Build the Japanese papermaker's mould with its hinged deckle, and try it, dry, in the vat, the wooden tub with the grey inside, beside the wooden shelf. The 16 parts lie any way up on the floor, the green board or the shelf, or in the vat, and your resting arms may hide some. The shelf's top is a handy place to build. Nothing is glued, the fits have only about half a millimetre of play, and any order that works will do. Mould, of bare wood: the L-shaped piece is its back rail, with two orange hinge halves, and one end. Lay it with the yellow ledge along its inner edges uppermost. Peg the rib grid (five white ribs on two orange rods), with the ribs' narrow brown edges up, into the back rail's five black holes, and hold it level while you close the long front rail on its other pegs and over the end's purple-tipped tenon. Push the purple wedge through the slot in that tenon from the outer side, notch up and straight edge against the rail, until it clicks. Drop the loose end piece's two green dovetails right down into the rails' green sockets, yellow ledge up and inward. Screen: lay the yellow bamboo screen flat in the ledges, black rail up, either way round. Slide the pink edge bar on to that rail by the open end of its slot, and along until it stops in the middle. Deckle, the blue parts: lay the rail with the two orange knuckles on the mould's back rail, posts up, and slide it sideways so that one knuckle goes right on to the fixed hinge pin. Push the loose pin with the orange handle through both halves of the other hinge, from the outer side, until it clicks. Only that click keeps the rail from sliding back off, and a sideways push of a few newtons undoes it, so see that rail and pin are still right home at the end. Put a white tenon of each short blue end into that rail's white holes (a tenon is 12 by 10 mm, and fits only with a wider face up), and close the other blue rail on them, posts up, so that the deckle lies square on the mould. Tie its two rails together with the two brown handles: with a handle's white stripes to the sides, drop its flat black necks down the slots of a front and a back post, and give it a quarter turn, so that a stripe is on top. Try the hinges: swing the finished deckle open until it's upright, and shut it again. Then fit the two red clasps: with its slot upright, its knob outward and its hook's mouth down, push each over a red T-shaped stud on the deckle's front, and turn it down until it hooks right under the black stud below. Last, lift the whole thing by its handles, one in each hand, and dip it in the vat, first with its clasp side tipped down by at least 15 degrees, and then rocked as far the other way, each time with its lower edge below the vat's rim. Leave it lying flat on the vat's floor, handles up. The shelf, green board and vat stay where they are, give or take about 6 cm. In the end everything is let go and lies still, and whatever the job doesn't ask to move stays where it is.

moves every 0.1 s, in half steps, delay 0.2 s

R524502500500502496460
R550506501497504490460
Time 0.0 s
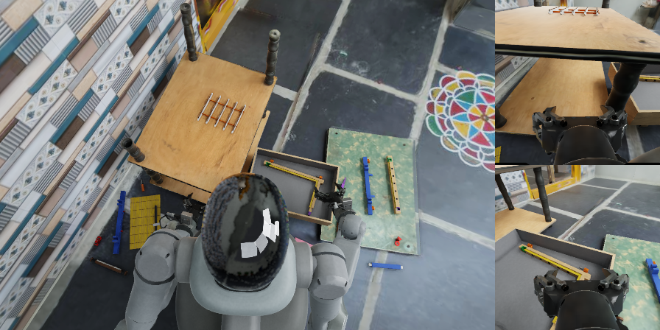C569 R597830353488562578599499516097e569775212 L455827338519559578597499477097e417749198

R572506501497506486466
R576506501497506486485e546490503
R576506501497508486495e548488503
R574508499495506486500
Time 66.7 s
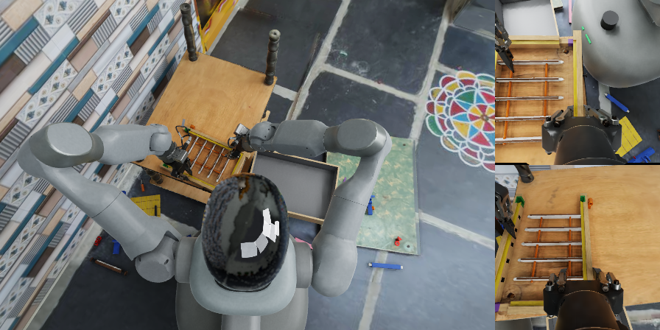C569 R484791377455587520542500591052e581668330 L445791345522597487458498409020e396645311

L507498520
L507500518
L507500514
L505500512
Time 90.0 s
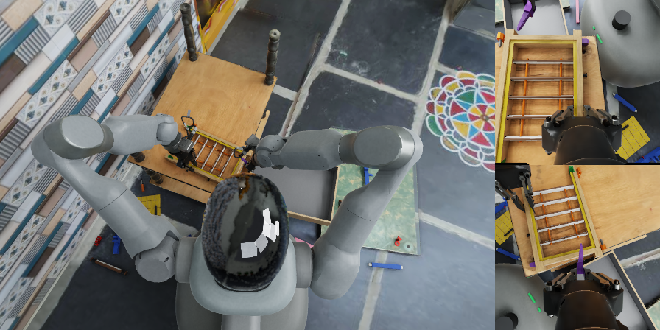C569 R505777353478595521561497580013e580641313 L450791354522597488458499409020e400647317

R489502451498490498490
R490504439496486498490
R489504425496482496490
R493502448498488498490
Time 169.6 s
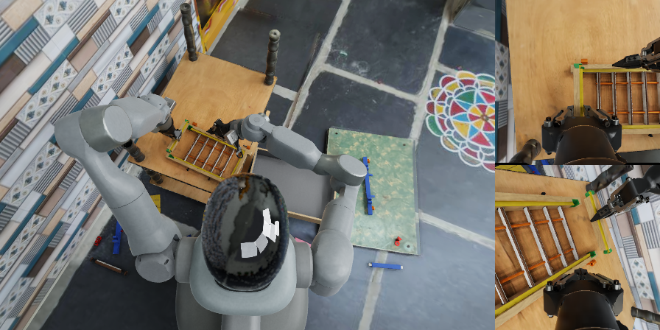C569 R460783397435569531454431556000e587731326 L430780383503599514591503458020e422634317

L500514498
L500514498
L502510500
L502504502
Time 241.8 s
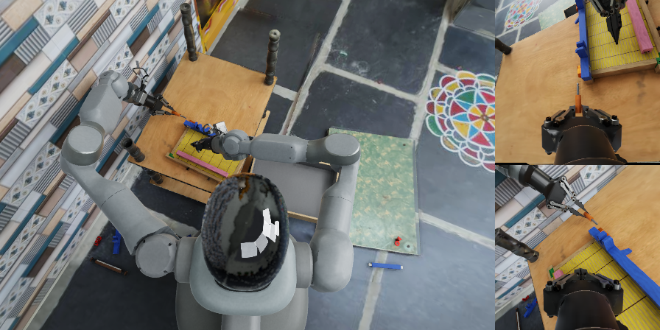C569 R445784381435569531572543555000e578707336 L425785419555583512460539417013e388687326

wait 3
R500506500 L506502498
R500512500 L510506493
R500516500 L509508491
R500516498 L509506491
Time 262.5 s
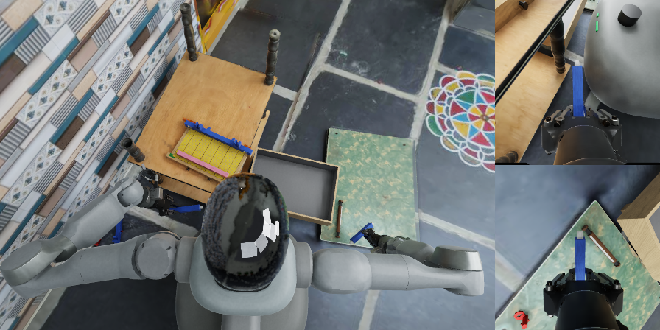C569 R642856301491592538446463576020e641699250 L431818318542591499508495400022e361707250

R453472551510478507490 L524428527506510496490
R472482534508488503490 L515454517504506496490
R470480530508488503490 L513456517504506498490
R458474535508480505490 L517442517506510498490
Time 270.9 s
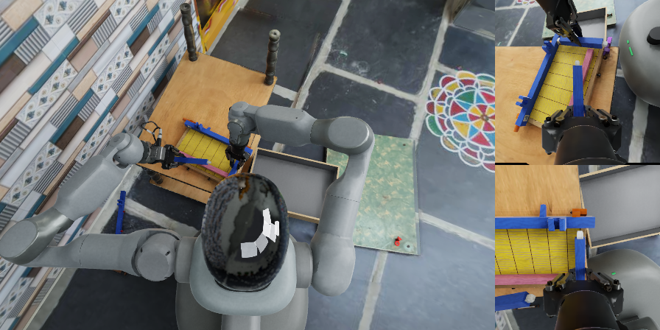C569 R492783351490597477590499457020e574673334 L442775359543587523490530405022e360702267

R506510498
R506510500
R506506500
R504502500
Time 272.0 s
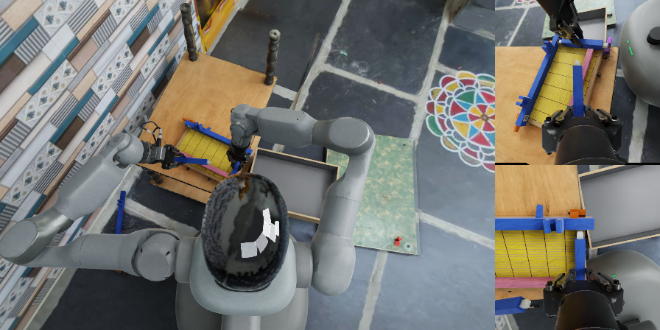C569 R493785351489597477590500457020e575675334 L442775359543587523490530405022e360702267

R504500502
R502500502
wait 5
R502500502502500500490
R502502504
R502502506
R505502510
R507502514
R507502514
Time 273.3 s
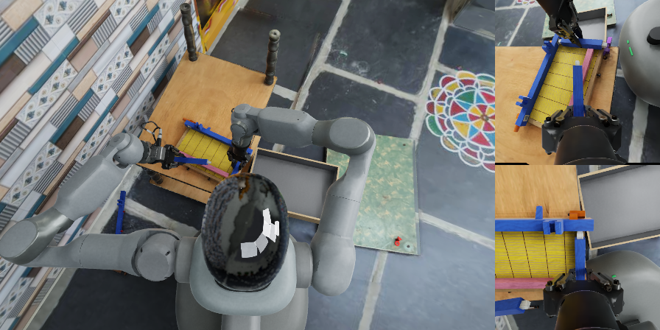C569 R494785352489597477590500457020e576675334 L442775359543587523490530405022e360702267

R507502512
R507502512
R507502512
R509502513
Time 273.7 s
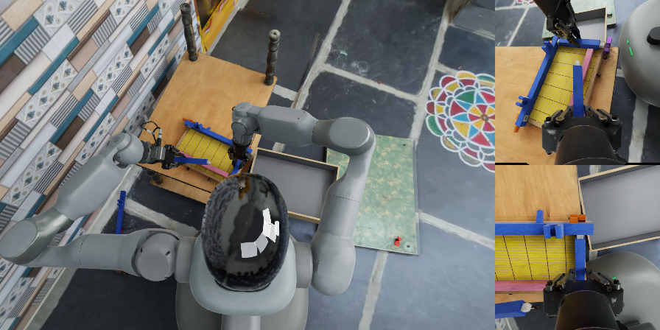C569 R494786353489597477590500457020e576675334 L442775359543587523490530405022e360702267

R509502513
R509502511
R506502508
R504502506
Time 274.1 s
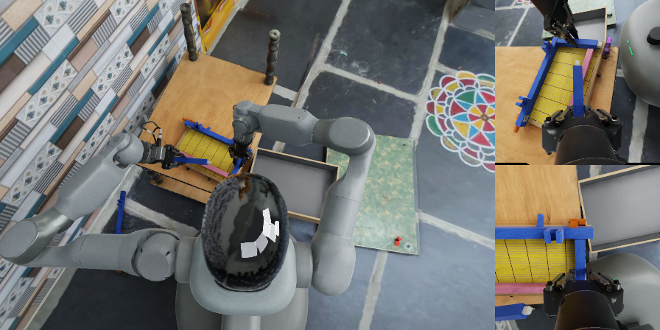C569 R495786355489597477590500457020e576675334 L442775359543587523490530405022e360702267

R504502504
R504502504
R504500504
R504502504
R504502504
R504500504
R504500504
R504502504
R504502504
R504502504
R504500504
R504500504
R504500504
R502500502
R502500502502500498514
R502500504502500498514
R502500502500500500512
R498496498
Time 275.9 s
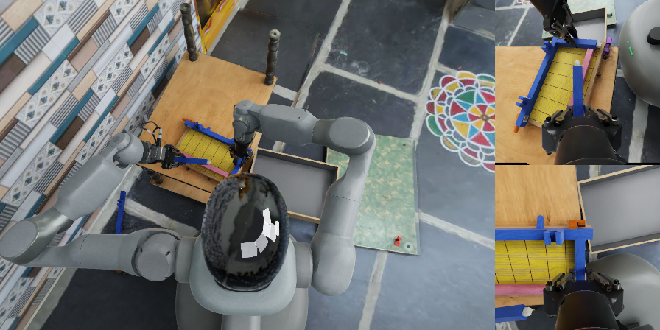C569 R496786356490597478590500457029e576675334 L442775359543587523490530405022e360702267

R498496498
hold
R498498498
R500474504
R503452510
R506434502501504508500
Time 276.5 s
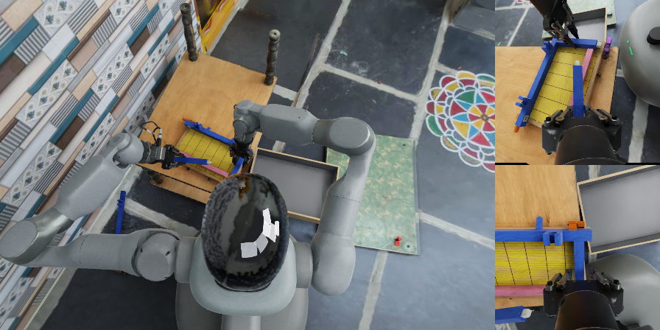C569 R497785355490597477590499457033e577674333 L442775359543587523490530405022e360702267

R511432483499508514500
R513452483499506512500
R513460479497510518509 L519486513499500492490
R514456471494516526509 L536472524499502486490
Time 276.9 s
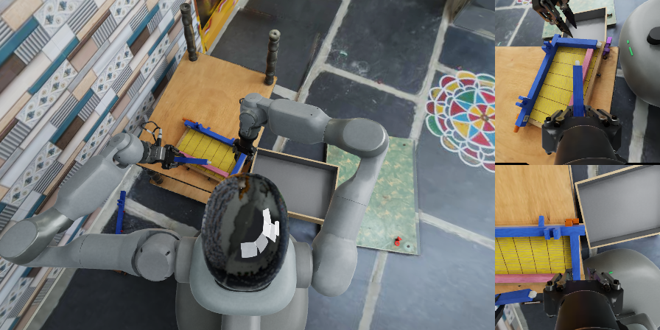C569 R498774354484596477589504454033e584671329 L442775359543587523490530405022e360701267

R517458489492518527506 L540464536501502484490
R510468507493514522500 L542462537501500482490
R505474516493514520500 L544462537501500482490
R503482512495508512500 L524478525499500490490
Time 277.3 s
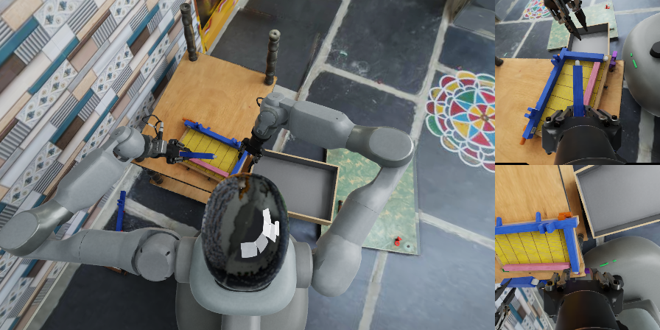C569 R501766351465590475581516444041e598671323 L452768364554581522493531405022e360698273

R503484518495508512500 L524478525499500490490
R499482522493510516500 L540466532499502484490
R504480530493514518500 L546462537501502484490
R503486522495510512500 L526476526501500490490
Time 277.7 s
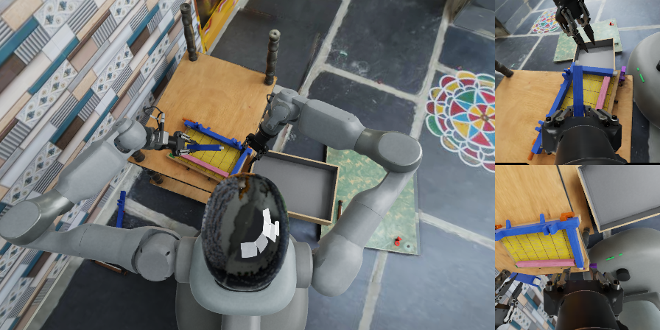C569 R501763354455585473576521439041e603674320 L459762368561576521494531405022e361694279

R503486520495508512500 L528476524499500488490
R501482522493510516500 L542468531499500484490
R506480530493514518500 L546462537499500484490
R505486522495508512500 L528476524499500490490
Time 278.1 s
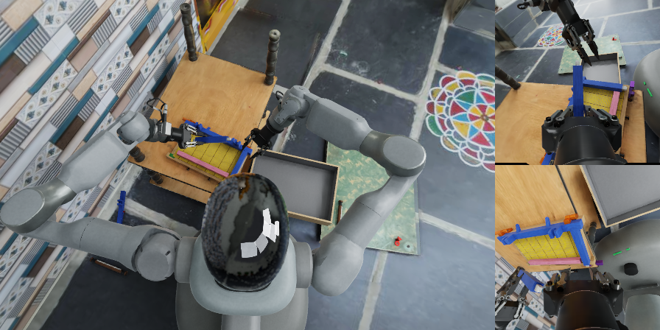C569 R502760358445579473570525433041e607678319 L467756374569569520497531405022e363690286

R505486522495508514500 L528476526501498490490
R504480524493510518500 L542466531499498484490
R508480530493514518500 L548460535499500482490
R505486522495510512500 L528476526499500488490
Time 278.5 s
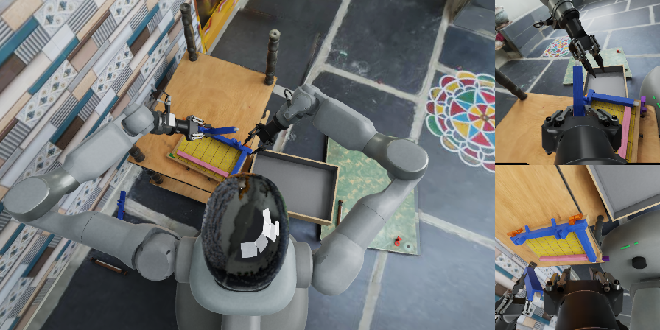C569 R503756363433569473561530426041e610682317 L477748379577561519500530405022e366687293

R503484522495508512500 L528478526499500490490
R504480524493510516500 L542468533499498484490
R508478530493512520500 L550458537501500482490
R507486522497508512500 L528476524499500490490
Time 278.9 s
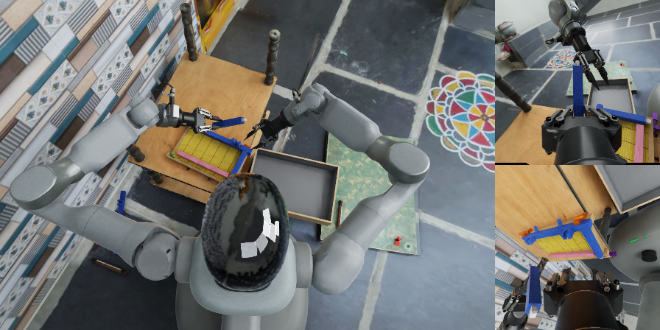C569 R504753367425561475552532421041e612686316 L486742385583553519503529404022e369684300

R510480529493510516500 L528476526499498490490
R509464540490516527500 L540468532499498486490
R517468551488520529500e517554489 L527478520501500490490
R517464551488518531500e513556489 L505494510
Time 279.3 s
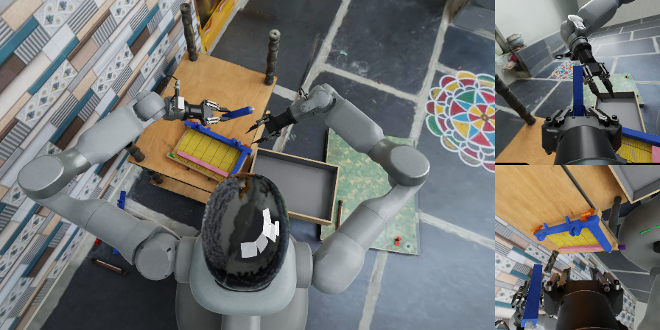C569 R505748373415548478540533415041e614691315 L494736390587545518506528404022e372683305

R517458551488518531500 L494502504
R519460553490518531500 L496500504
R512478531495510518500 L496500504
R508482526495508514500 L496500504
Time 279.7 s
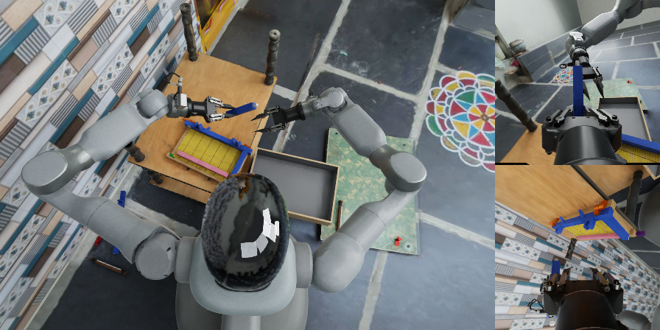C569 R508740382404525486522532408041e616700313 L495735391588544519506528404022e373683307

R502466528495510518500e500536496 L498500502
R502472526495508516500e500542496
R501476518497506512500
R497476514499504510500
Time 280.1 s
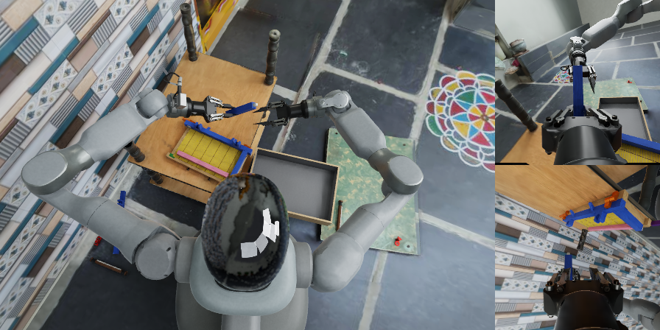C569 R509737387402515491513530406041e616706313 L495735391588544519507528404022e373683307

R493480508497502508500
R493482508499502508500
R490482507498502506500
R490484507498502506500
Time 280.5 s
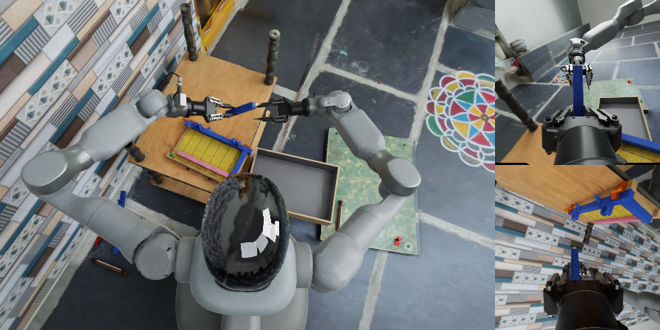C569 R509733389401509493509529405041e616708312 L495735391588543519507528404022e373683307

R490482505498500506500e496522500
R490484503498500506500e494526500
R494486504
R496492502
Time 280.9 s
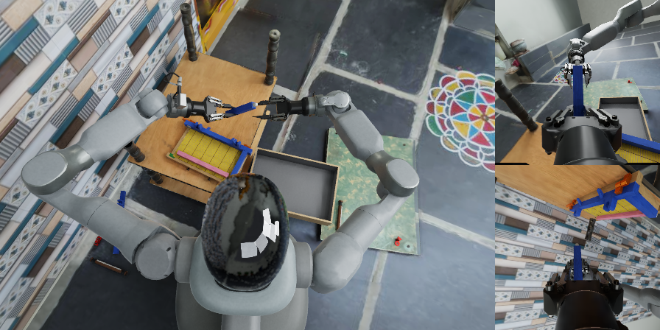C569 R508731390400505494507528404041e616711312 L495735391588543519507528404022e373683307

R496496500
R496498500
R496498500
R496498498
R496498498
R496498498
R496496500
R496496500
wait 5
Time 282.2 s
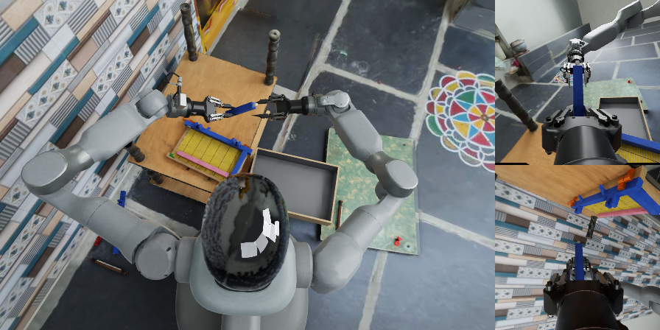C569 R508730390400504494507528404041e615712313 L494735391588543519507528404022e373683307

hold
R480498497
R464498496
R461498490502498502500
R478500493
R482504495
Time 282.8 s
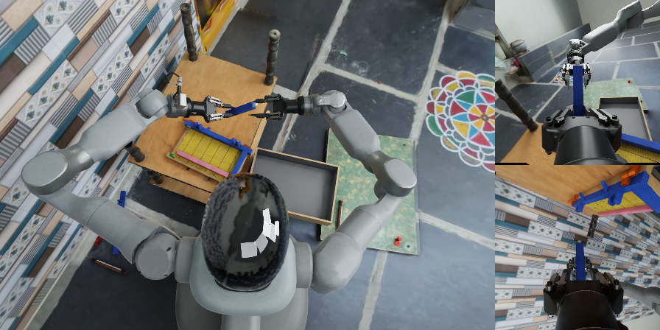C569 R502729390400504494506529405041e614712313 L494735391588543519507528404022e373683307

R482506497e494518500
R480506495e494520500
R484498499
R484496499
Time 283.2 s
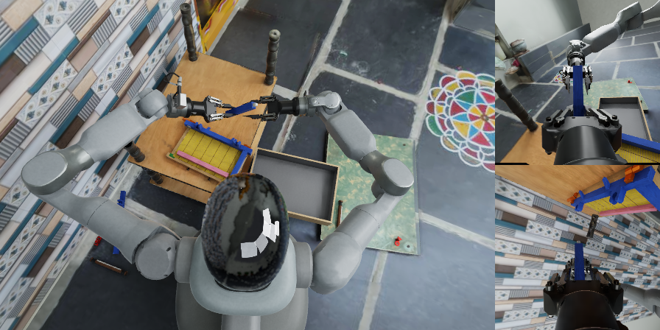C569 R499730390400504494507529405041e613714314 L494735391588543519507528404022e373683307

R486502497
R486502497
R488502499
R494504498500500500460
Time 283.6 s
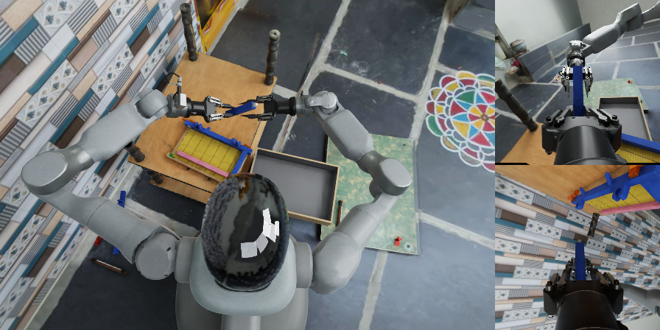C569 R496729390400503494506529405041e612715315 L494735391588543519507528404022e373683307

R498504498500500498460e500512498
R500504498500500498470e500512496
R502502498500500500479
R502502498500500500479
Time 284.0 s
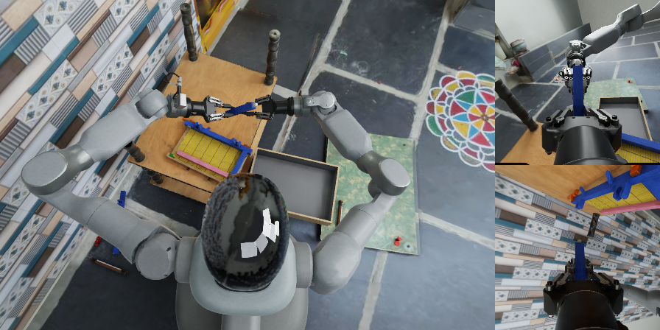C569 R495729389400504494507529405022e612716315 L494735391588543519507528404022e373683307

R502502500500500500479
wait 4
L500500500500500500514
L500500500500500500514
L500500500500500500512
hold
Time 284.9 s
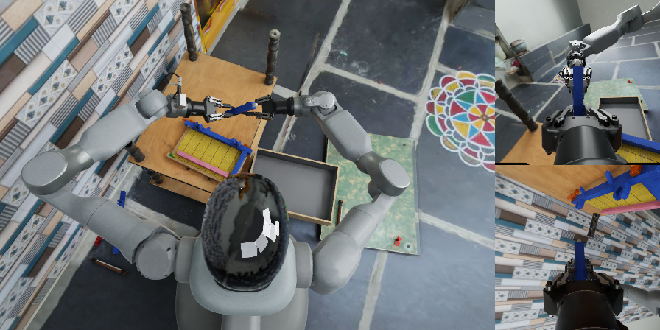C569 R495729389400504494507529405022e612716315 L494735391588543519507528404027e373683307

hold
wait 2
L480490497
L459480493
L458476501506492500500
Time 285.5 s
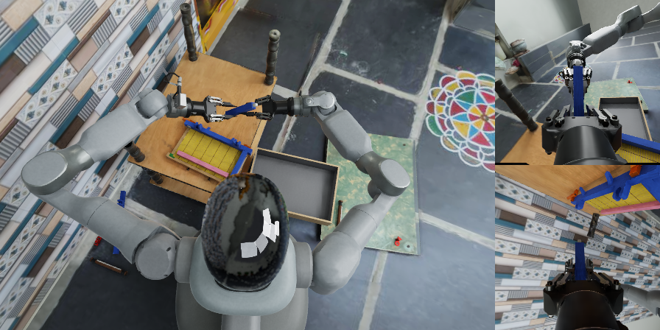C569 R495729389400504494507529405022e612716315 L493734390588543518506528404035e372683305

L470476508512488499500
R506502504494504502490 L501482512520484497506
R513504509486508505490 L523488523526480496506
R521508515478514507490 L522500505514490499500
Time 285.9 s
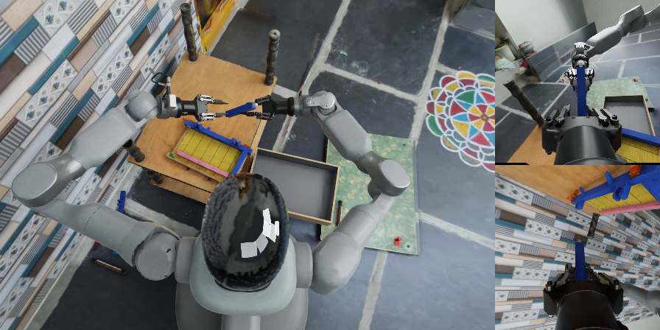C569 R495729390400503495506528404022e613717314 L487729394586540531516537408036e369685300

R523510519475518510490 L509506491
R527512520473520510490 L509500509510490497500
R527510520472520508490 L519496519522480497500
R523508523472518508490 L527500508524480496500
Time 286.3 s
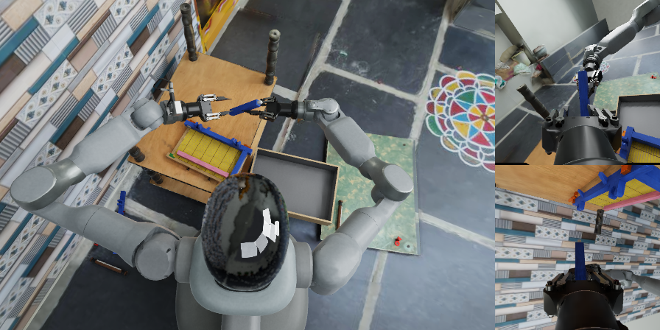C569 R500731394400497507492511401022e616719310 L490727397584535541523546414040e368686298

R518506525473518510490e514522475 L526502504524480498500
R512504525473518510490e513522477 L518510503518482499500
R510494523473518512490 L518516499514486499500
R508488524473518512490 L510514497508494501500
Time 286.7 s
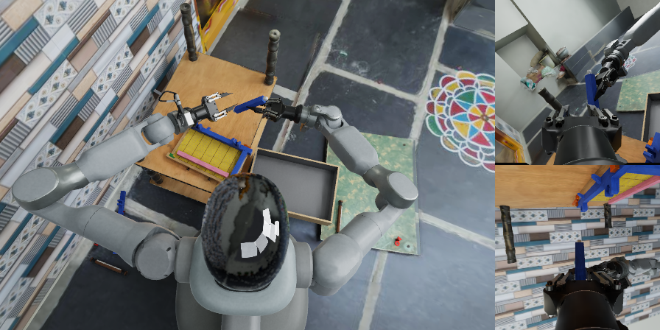C569 R504734400403494522478489403022e620722305 L494726400577524560537559428040e368687299

R505490520471518512490 L507510492
R505486516471516512490 L500504498
R503486512475512510490
R502488506484508507490
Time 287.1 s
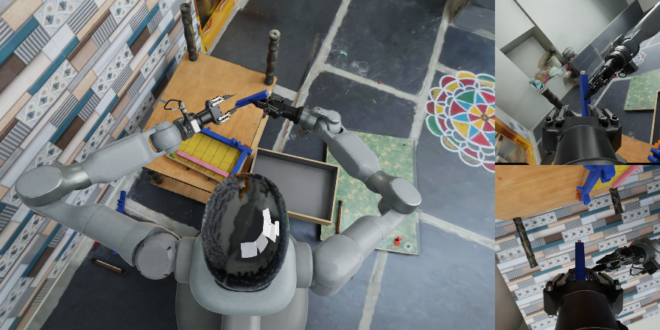C569 R506732405407493535468469410022e622723301 L495728400575522563538562432040e368688300

R500488502486506507490
R498488502482508507490
R498484502480508507490
R496488498488504505490
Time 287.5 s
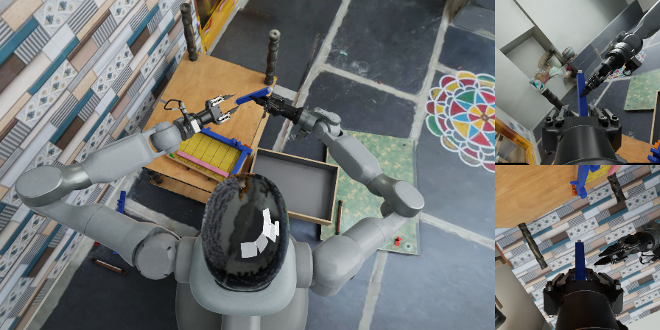C569 R507730407410493544464454419022e623723299 L495728400575522562538562432040e368688300

R496488498490504505490
R496486498484506507490
R496488494490502505490
R496494494
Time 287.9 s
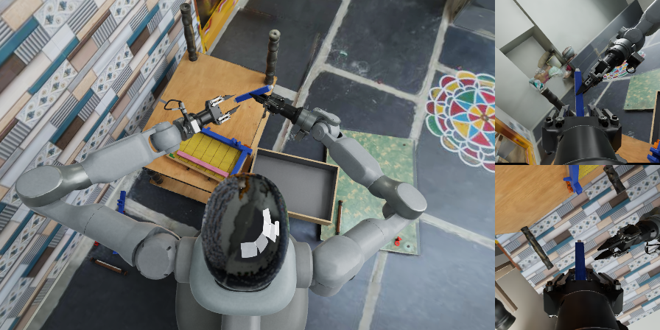C569 R507727408413494549463444426022e624722298 L495728400575523562538562432040e368688300

hold
hold
L515506513498498498500
L527512522
L528512524500498498500
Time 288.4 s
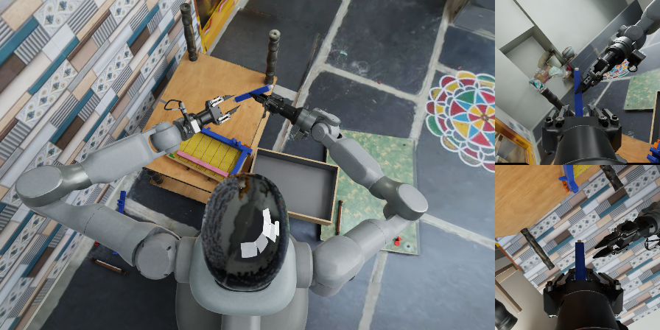C569 R506727407413494548463443427022e625722297 L496729400575523562539562431040e369688301

L511504519
L509502515
L511500517
L513502517
